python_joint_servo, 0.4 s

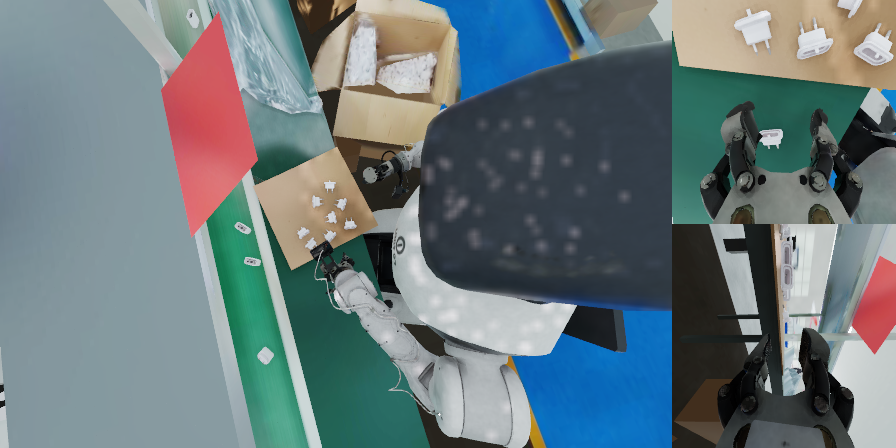R joints -119 -75 108 -61 -139 56 -73, 164 -297 12, 84 54 1, 0 -1 100, 40. L joints 92 -72 -50 -117 81 -8 -72, 254 35 53, 26 -33 -91, -77 -63 1, 71. Camera 246 52 1007, 2 -16 -99, -100 -9 0
right.servo_j([-2.079, -1.306, 1.878, -1.066, -2.422, 0.977, -1.272])
right.gripper.move(0.040)
left.servo_j([1.604, -1.264, -0.876, -2.044, 1.416, -0.142, -1.248])
left.gripper.move(0.071)

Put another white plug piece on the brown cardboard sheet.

left.servo_j([1.654, -1.172, -0.928, -2.098, 1.378, -0.177, -1.208])
left.gripper.move(0.072)
